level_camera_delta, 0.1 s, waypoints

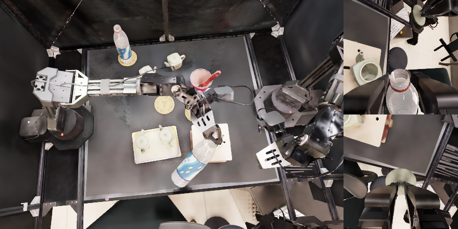R 294 660 63, 1 100 0, 94 -1 35, 7. L 133 651 128, 55 65 -52, 11 -68 -73, 35. Camera 933, -1 95 30, 100 1 0

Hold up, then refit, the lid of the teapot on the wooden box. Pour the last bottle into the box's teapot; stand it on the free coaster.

R500500500500500500493 L500536496450499538465
